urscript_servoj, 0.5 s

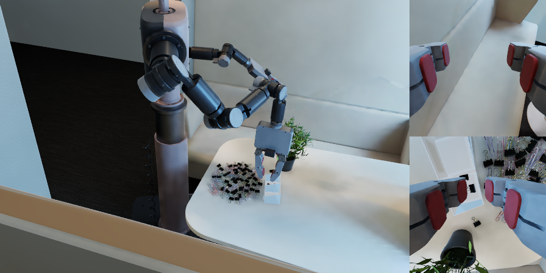R joints -54 93 -140 69 27 -97 -18, 417 -279 64, -5 1 -100, -90 43 5, 36. L joints -89 -91 110 -93 23 46 -29, 626 415 101, 76 1 -65, 0 -100 -2, 105. Torso joints 154. Base. Camera 59 -1722 1276, 5 82 -56, 100 -6 0
servoj([-0.9358, 1.6297, -2.4432, 1.2054, 0.4789, -1.7015, -0.3134]) # right
rq_move(169) # right
servoj([-1.5522, -1.5965, 1.9130, -1.6158, 0.4028, 0.8039, -0.5074]) # left
rq_move(2) # left
set_torso([0.154])
set_base([0.000, 0.000, 0.0000])

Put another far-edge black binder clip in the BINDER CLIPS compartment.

servoj([-1.0061, 1.6361, -2.1657, 1.2634, 0.4379, -1.8342, 0.1417]) # right
rq_move(167) # right
set_base([0.000, 0.000, -0.0003])
